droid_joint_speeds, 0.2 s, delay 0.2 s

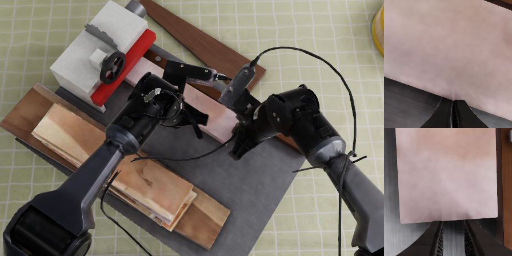R joints 23 111 -89 10 58 -34, 389 -85 116, 17 25 -95, 82 -58 -1, 14. L joints -34 121 -109 4 66 -19, 426 46 111, 25 -9 -97, -27 -96 2, 0. Camera 88 11 934, 36 0 -93, 0 -100 0

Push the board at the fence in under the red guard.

[0.06, 0.19, -0.30, -0.03, 0.10, 0.09, 0.86, 0.13, 0.01, -0.06, -0.05, 0.04, 0.15, 1.00]
